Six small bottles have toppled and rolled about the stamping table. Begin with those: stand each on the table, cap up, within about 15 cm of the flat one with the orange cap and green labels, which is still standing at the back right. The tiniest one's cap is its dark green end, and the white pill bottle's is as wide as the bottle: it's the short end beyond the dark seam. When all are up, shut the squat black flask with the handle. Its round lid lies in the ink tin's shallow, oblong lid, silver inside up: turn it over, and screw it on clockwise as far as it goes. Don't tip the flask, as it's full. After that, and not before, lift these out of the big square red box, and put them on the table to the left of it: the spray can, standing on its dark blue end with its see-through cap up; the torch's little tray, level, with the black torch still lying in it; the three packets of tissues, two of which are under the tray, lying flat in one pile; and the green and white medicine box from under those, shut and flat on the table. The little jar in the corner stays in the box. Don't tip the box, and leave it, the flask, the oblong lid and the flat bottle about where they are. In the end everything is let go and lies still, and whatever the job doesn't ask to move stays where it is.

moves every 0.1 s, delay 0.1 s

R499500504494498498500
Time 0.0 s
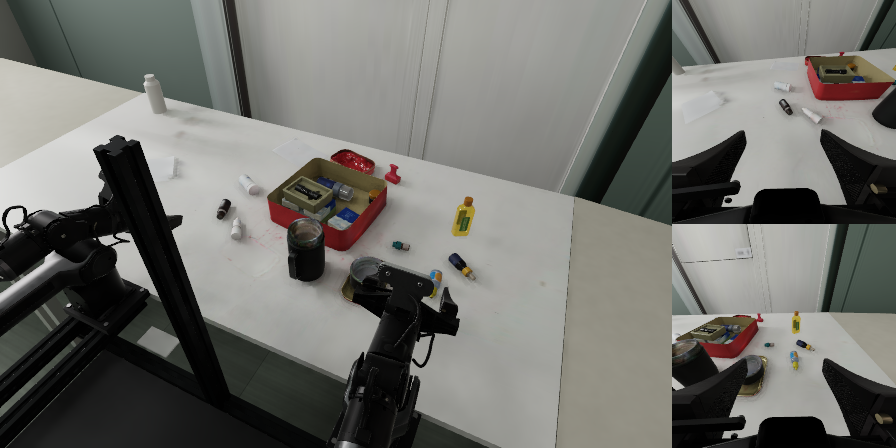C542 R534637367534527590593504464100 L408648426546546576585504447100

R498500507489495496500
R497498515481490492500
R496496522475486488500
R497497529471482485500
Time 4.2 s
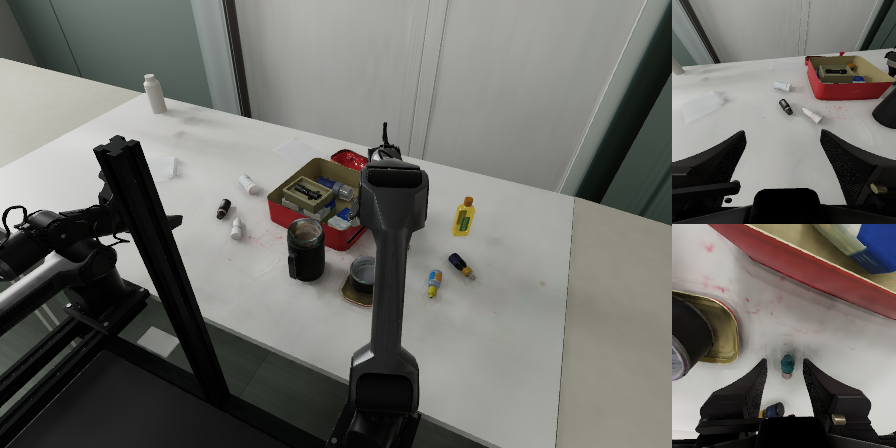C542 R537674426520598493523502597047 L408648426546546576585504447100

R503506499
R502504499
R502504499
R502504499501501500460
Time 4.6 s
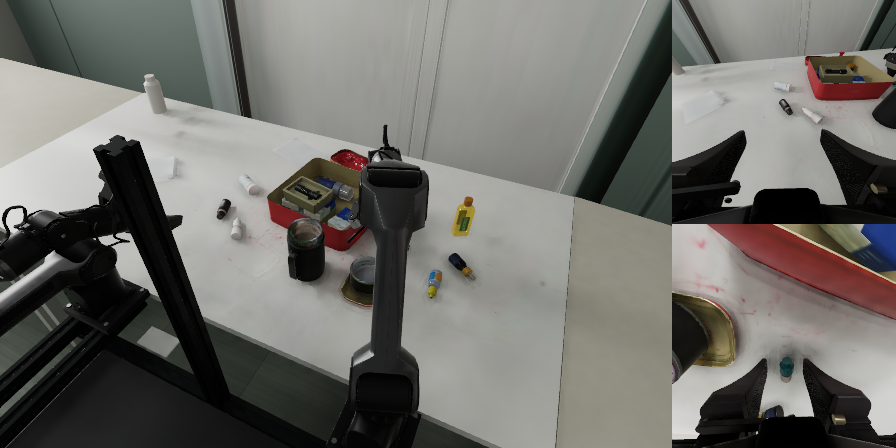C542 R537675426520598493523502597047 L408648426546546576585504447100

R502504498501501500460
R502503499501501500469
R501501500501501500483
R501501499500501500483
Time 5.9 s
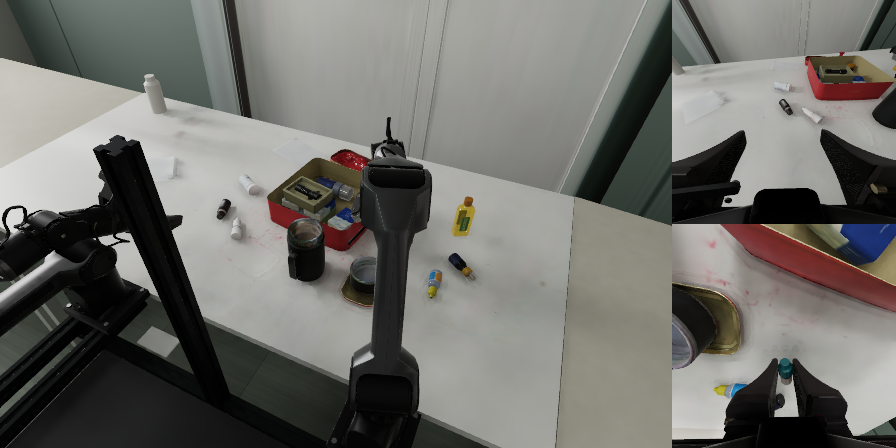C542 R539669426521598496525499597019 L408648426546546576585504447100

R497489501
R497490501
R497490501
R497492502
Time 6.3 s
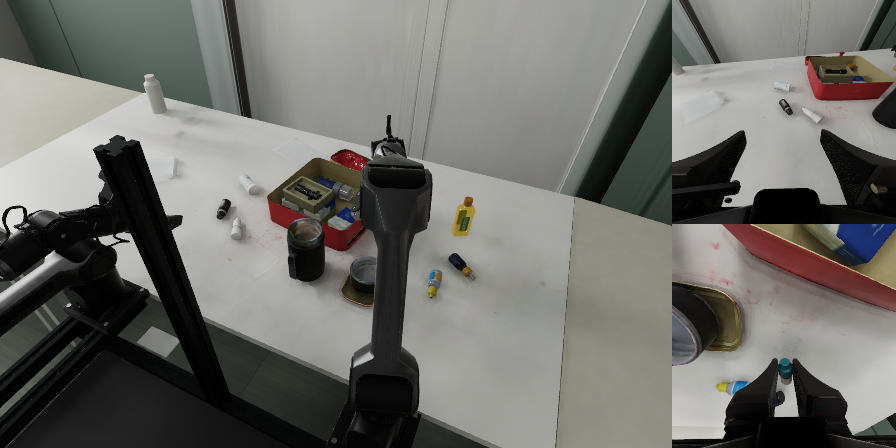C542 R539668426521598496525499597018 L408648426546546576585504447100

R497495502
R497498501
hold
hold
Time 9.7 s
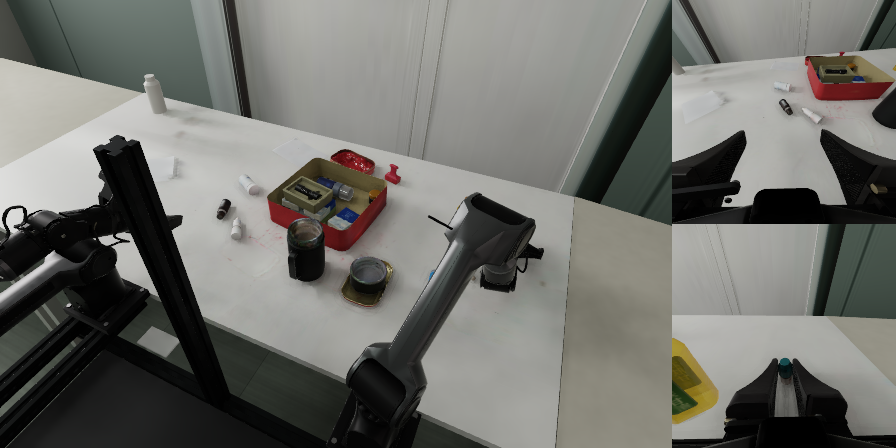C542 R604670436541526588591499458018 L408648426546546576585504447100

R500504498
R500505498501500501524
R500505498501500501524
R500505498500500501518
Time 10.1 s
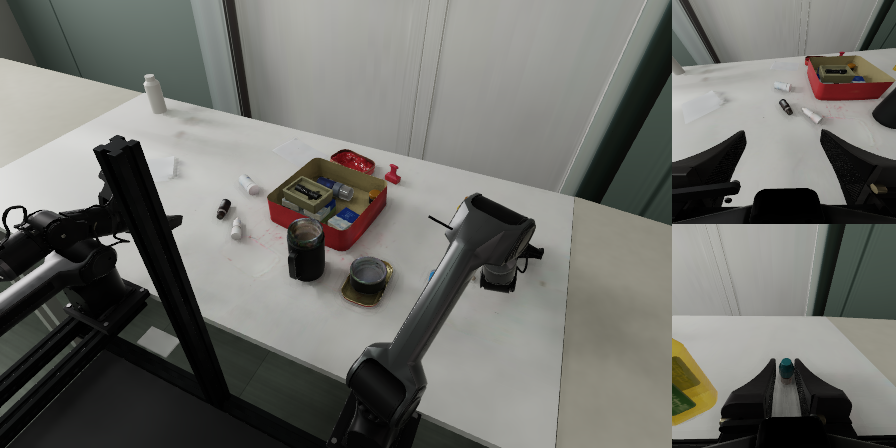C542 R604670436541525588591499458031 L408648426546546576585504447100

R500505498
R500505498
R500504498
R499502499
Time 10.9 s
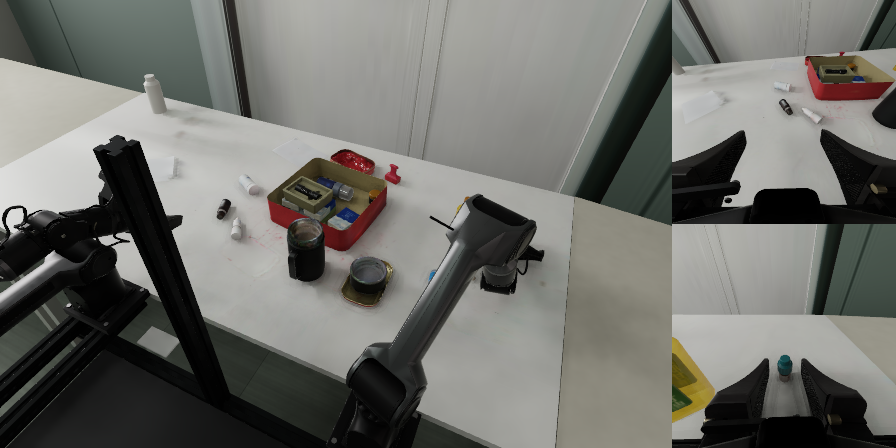C542 R605671436541525588591499458042 L408648426546546576585504447100

hold
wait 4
R495490491
R490480481
R477468466497498502500
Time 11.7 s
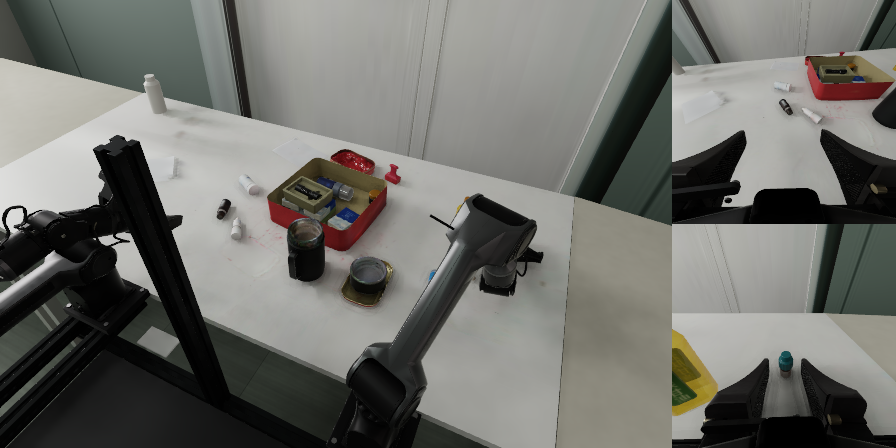C542 R603671434541527587591500458042 L408648426546546576585504447100

R467459457495497504500
R454464451489495507512
R445475450484495510512
R440486449482495510506
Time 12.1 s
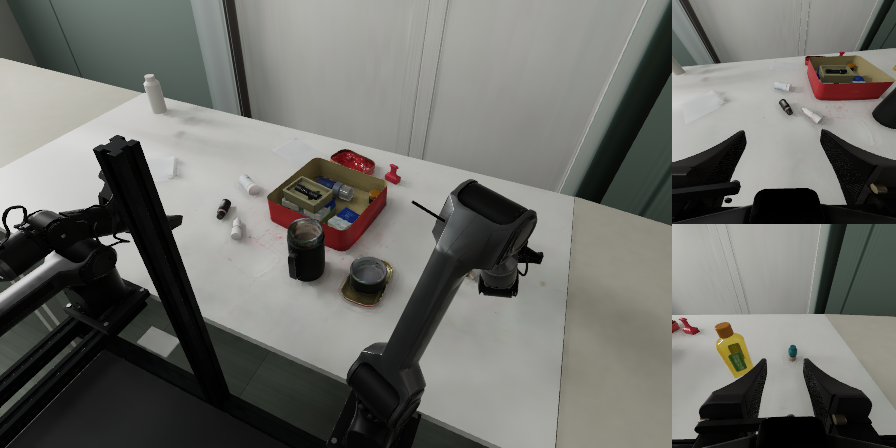C542 R591658420535534587592502462050 L408648426546546576585504447100

R438491448481496508500
R437495448482498505500
R436498449483499503500
R438505454486499501500
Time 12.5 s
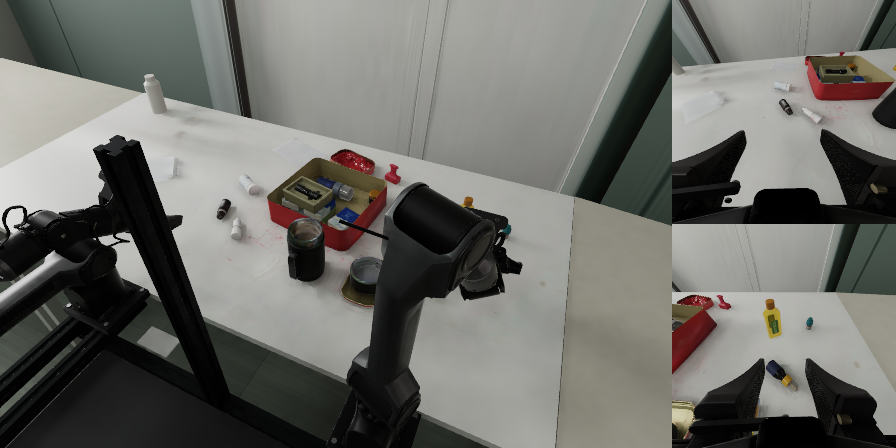C542 R570653402528553580594503466053 L408648426546546576585504447100

R441512457488498500500
R463516475492499500500
R483517491496500500500
R498513501
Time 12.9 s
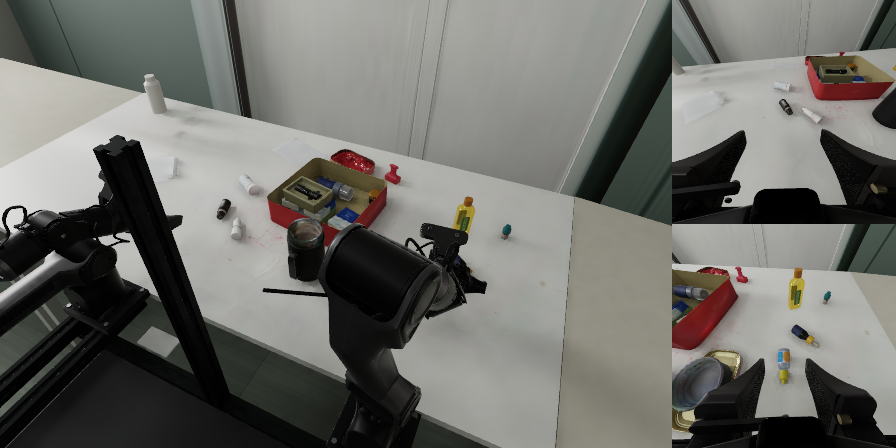C542 R552656391524562574595501468053 L408648426546546576585504447100

R503510504
R502506504
R500503502
R499502501
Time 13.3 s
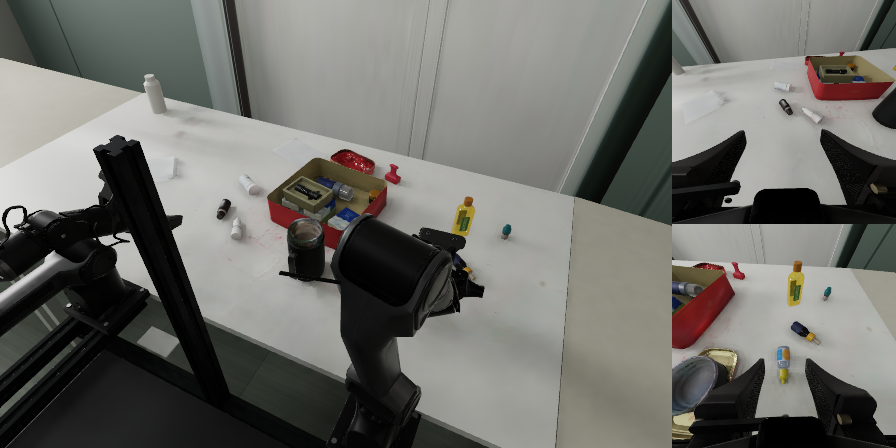C542 R553659391526562574594500467053 L408648426546546576585504447100

R499502501
R499502501
R499502501
hold
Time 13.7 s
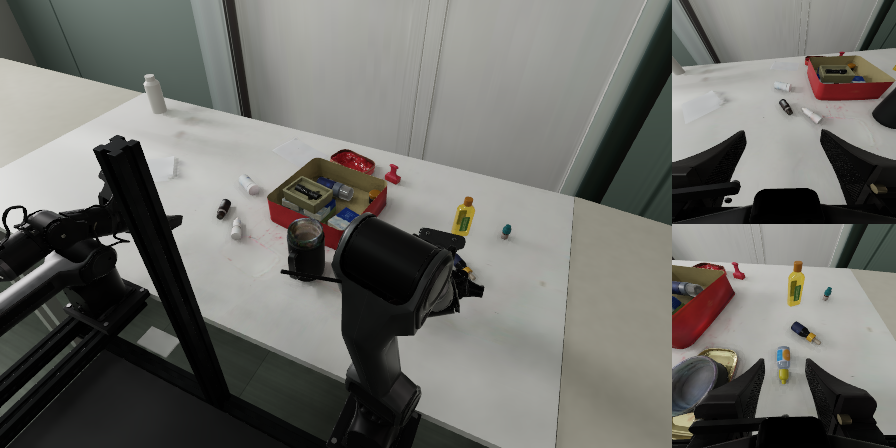C542 R553659391526562574595500467053 L408648426546546576585504447100

hold
hold
hold
R501506504
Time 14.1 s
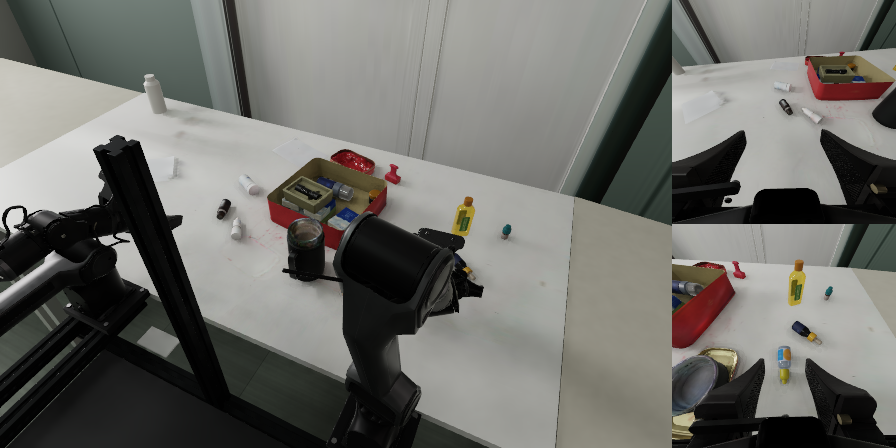C542 R552659391525563574595500468053 L408648426546546576585504447100

R503513508
R505519512
R506521515
R507520516
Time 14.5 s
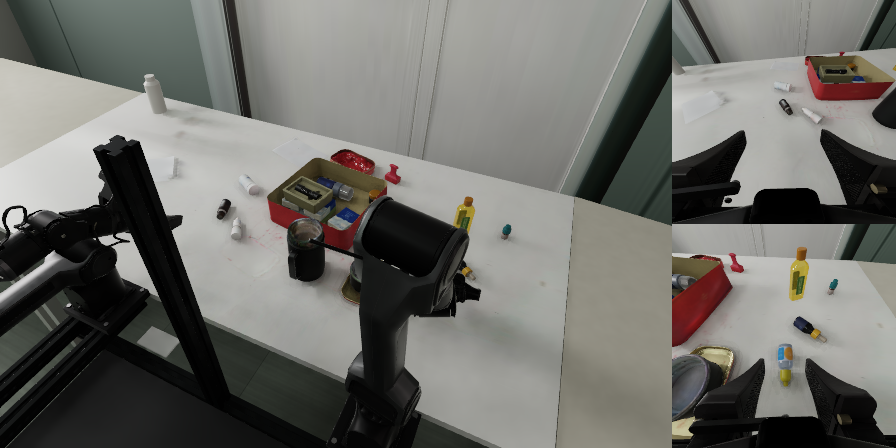C542 R553665393524564573595501468053 L408648426546546576585504447100

R508518516
R508514515502500498500
R507511514502500498500
R505506512502500498500
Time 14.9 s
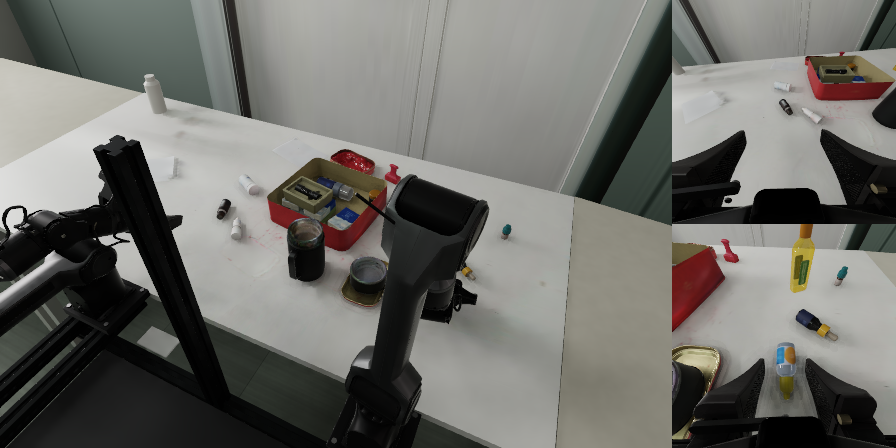C542 R554673397524565572595500468053 L408648426546546576585504447100

R504504510
R503500507
R503498505
R503497504
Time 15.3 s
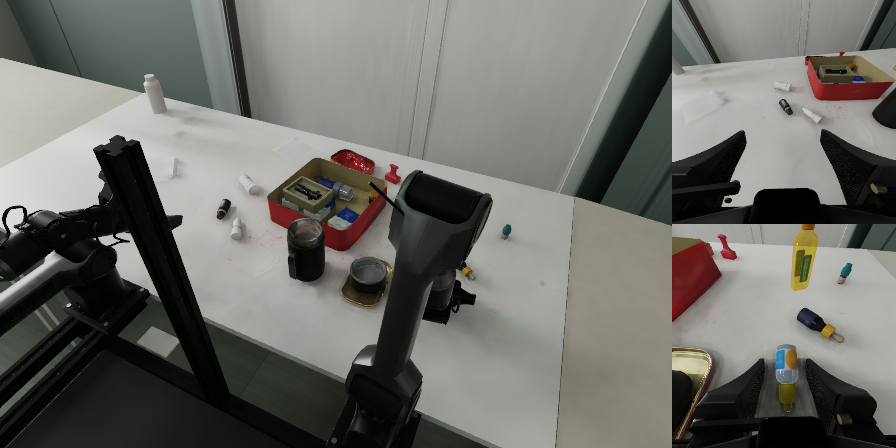C542 R554675399525564572595500468053 L408648426546546576585504447100

R503497504
R503497504502500499460
R502497503502500499460
R502497503501500500462
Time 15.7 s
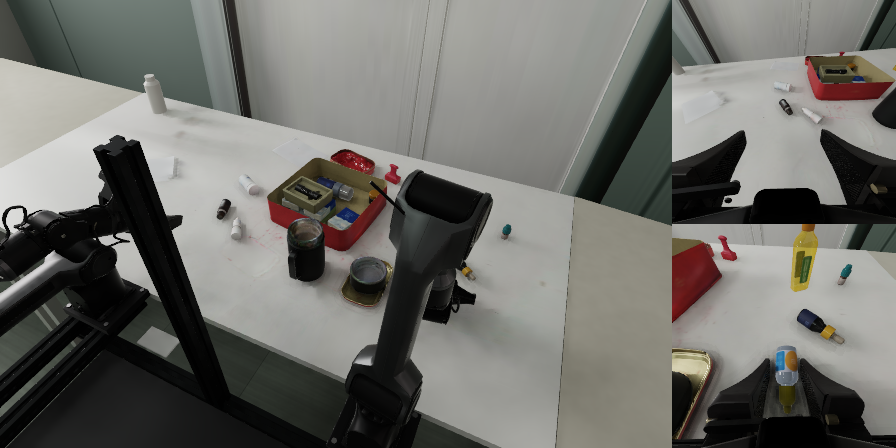C542 R555675399525564573595500468030 L408648426546546576585504447100

R502498502501500500481
R501499501501500500482
R499500500500500500482
R499500500500500500482
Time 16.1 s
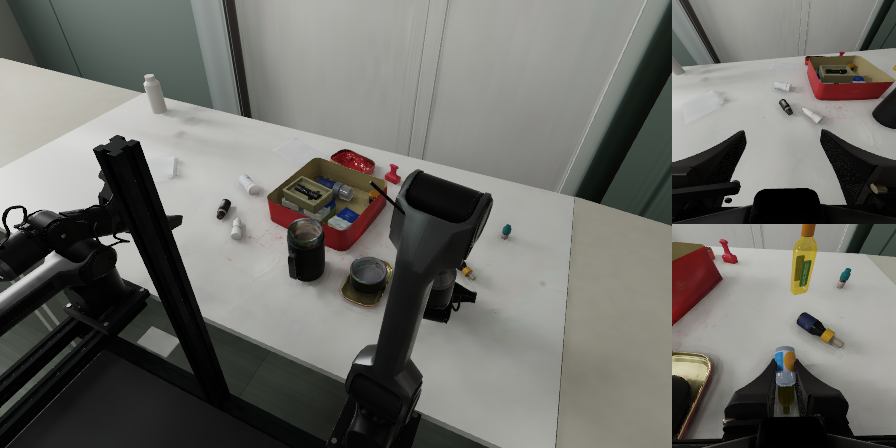C542 R555675400525563574595499468020 L408648426546546576585504447100

R500493499
R500486499
R500480499
R499477500
R499479500
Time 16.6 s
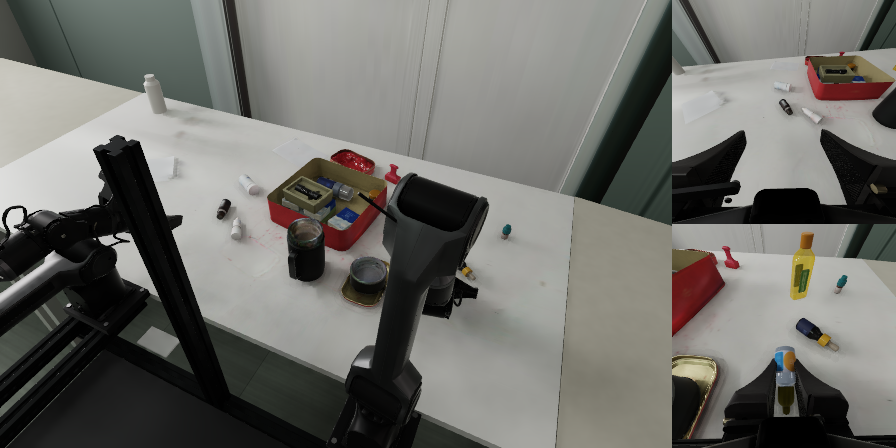C542 R555670400525562574595499468020 L408648426546546576585504447100

R499482499
R500489499
R500494499
R500497500
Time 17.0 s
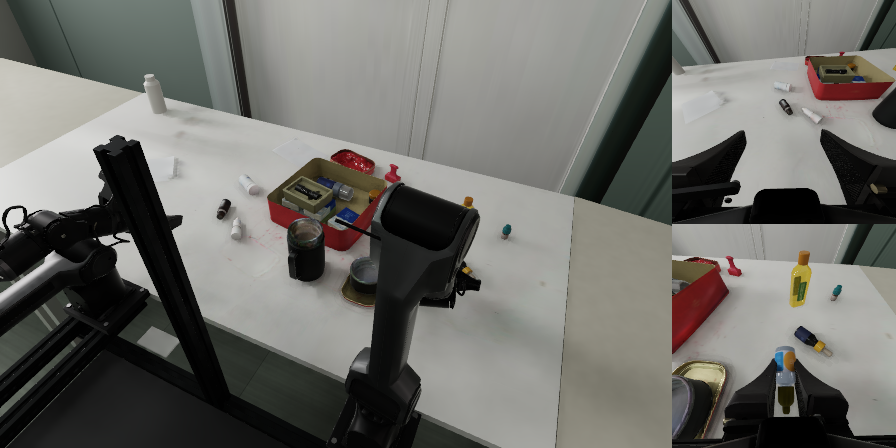C542 R555665400525563574595500468020 L408648426546546576585504447100

R500497500
R500497500
R500497500
R500498500
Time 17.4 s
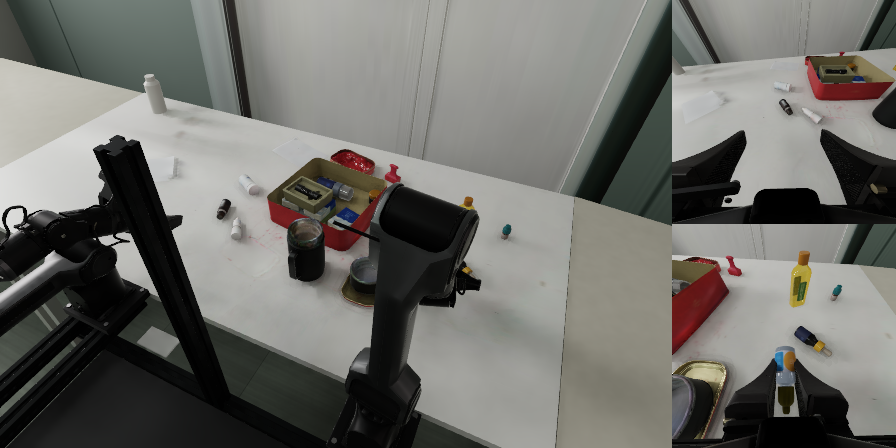C542 R555665400525563574595499468020 L408648426546546576585504447100

hold
hold
hold
R503498502501505504490
R507497504502510508490
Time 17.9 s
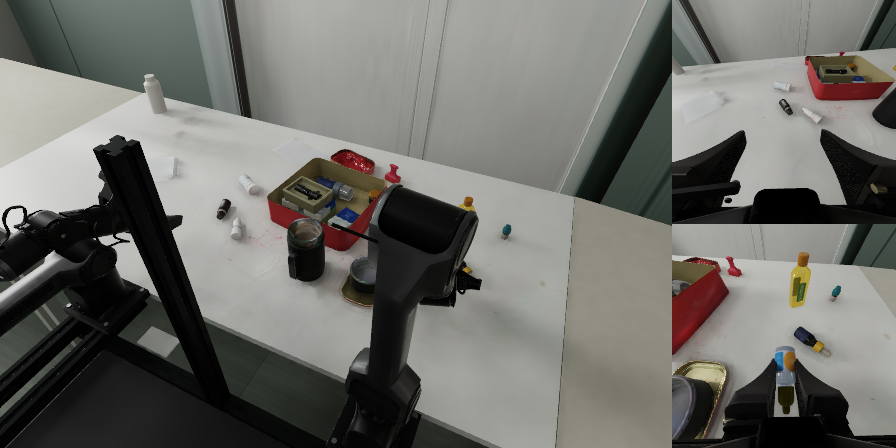C542 R555665400526563573595500467020 L408648426546546576585504447100

R511495507504517514490
R515494509506523518490
R517493511507527522490
R518494511508530524490
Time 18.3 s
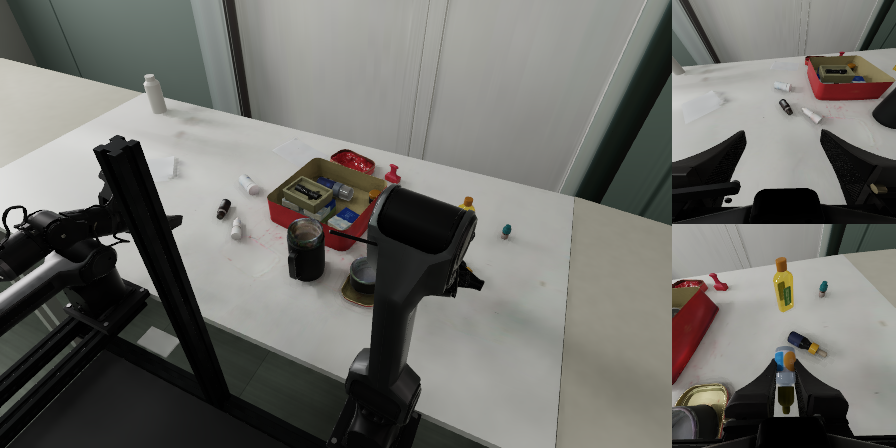C542 R559663403530563571586514451020 L408648426546546576585504447100

R518496511508531526490
R518498510508531527490
R518500510508530527490
R517502509507530528490
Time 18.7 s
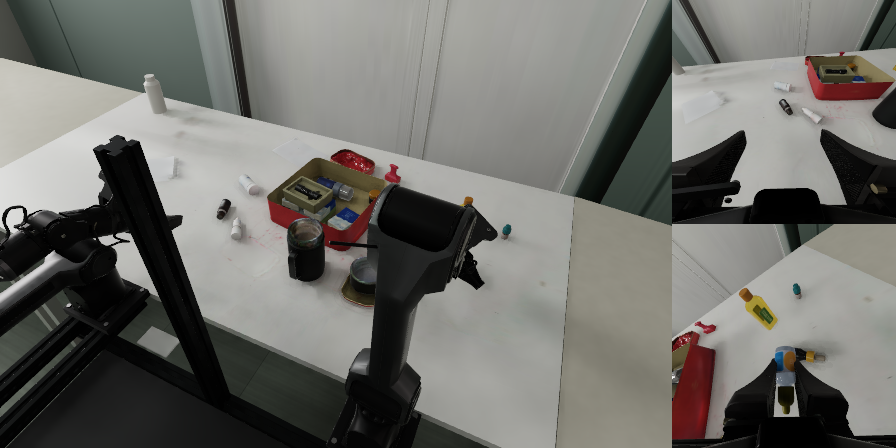C542 R566659407537565567557541429020 L408648426546546576585504447100

R516503509507529528490
R516505509507529528490
R515506509507529529490
R517506508507529529490
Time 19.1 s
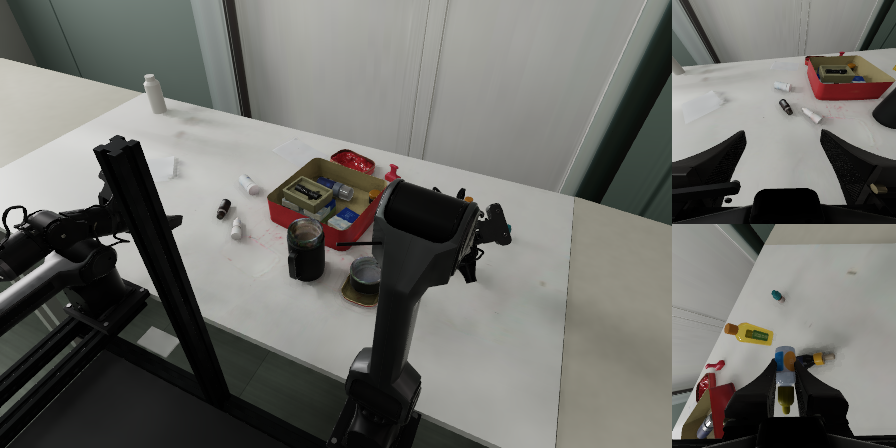C542 R571658411537570561517559421020 L408648426546546576585504447100

R517506508507529530490
R516506508507528530490
R516507508508528531490
R515508508508527531490
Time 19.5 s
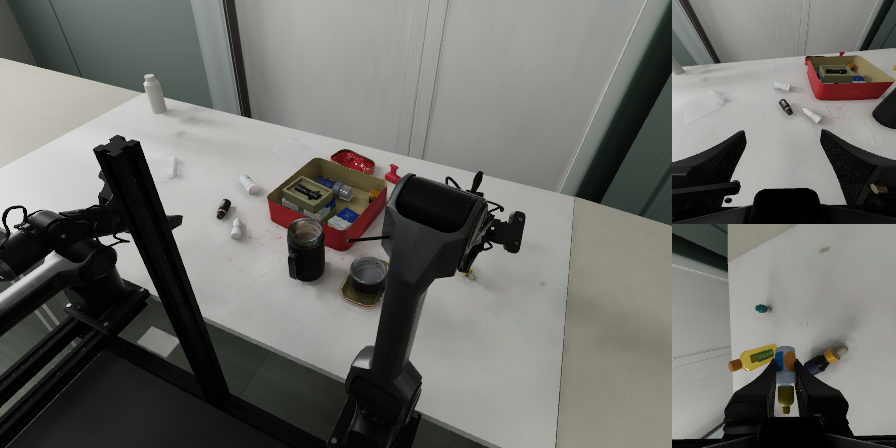C542 R577657415533576556473565429020 L408648426546546576585504447100

R515508508508527531490
R514507509508526532490
R514507509508526532490
R513508509509525532490
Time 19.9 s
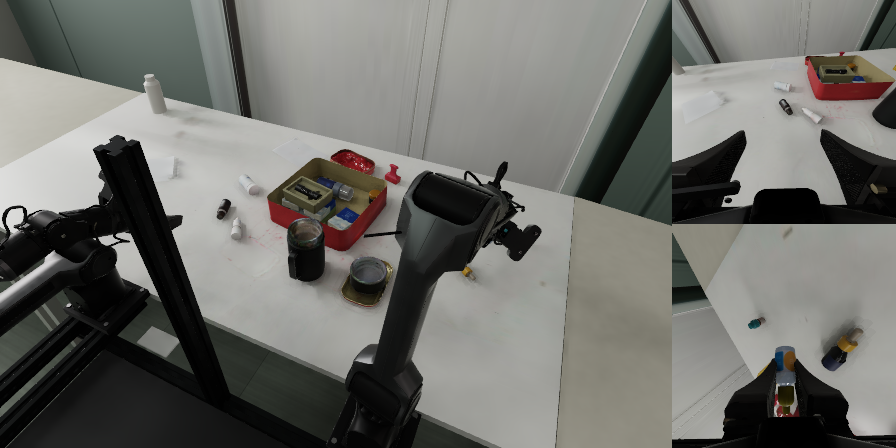C542 R583658419524580556434555450020 L408648426546546576585504447100

R512509509509525532490
R512510509509524533490
R511512508509522531490
R510513508509520530490
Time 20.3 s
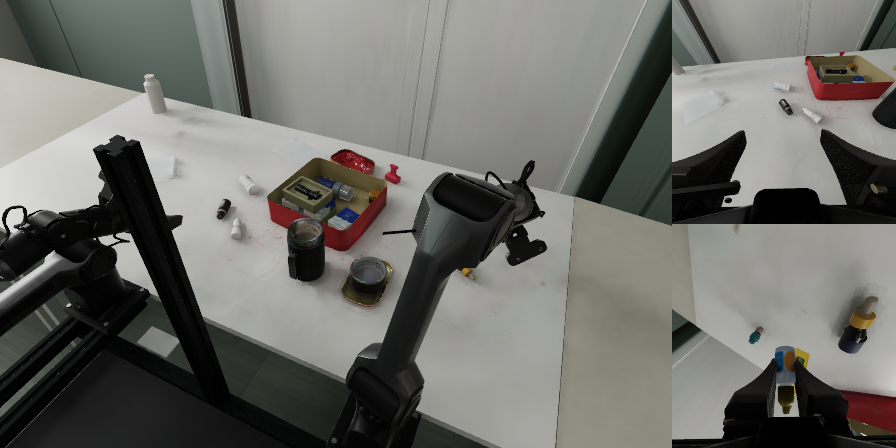C542 R588659422513580559408532477020 L408648426546546576585504447100

R508516507508517526490
R507519507507515524490
R504526505505510518490
R501532503503506512490
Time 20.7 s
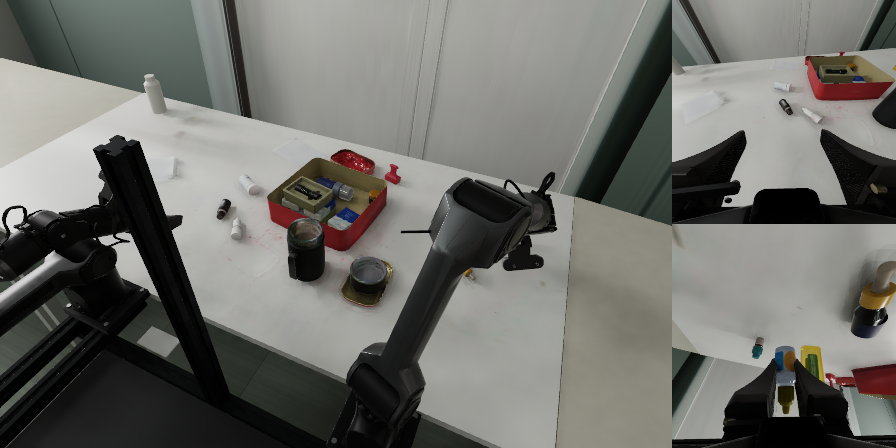C542 R592663424505577564400509498020 L408648426546546576585504447100

R499530501501503507490
R499527500501501503490
R499522498
R499519497
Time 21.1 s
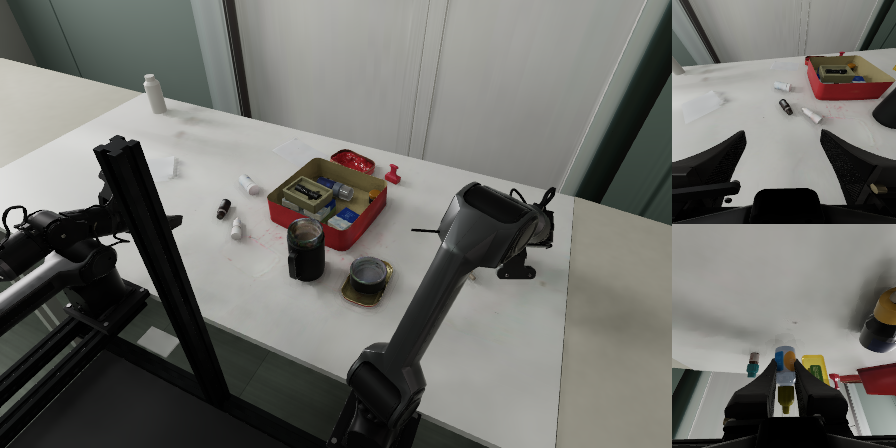C542 R591670426502575566400502501020 L408648426546546576585504447100

R500512496
R500506496
R499505496499501502530
R500506496499501502530
